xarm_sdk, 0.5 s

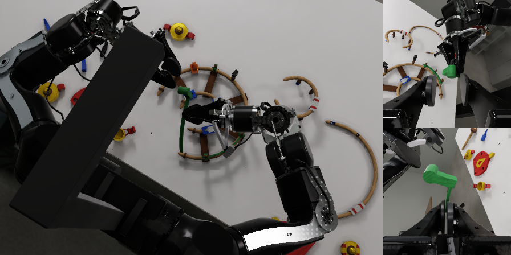R 233 25 227, -49 83 -28, 32 -13 -94, 3. L 280 90 267, -10 -89 -44, -85 -16 51, 38. Camera 38 -107 1193, 18 11 -98, 53 -85 0
right.set_servo_cartesian([233.0, 25.5, 226.8, -106.6, -11.7, 33.9])
right.set_gripper_position(33)
left.set_servo_cartesian([279.7, 89.9, 267.2, 130.9, -47.6, -38.9])
left.set_gripper_position(387)

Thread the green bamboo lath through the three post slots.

right.set_servo_cartesian([233.2, 25.3, 226.8, -106.7, -11.7, 34.0])
right.set_gripper_position(0)
left.set_servo_cartesian([272.0, 61.1, 255.5, 129.7, -47.9, -38.5])
left.set_gripper_position(396)
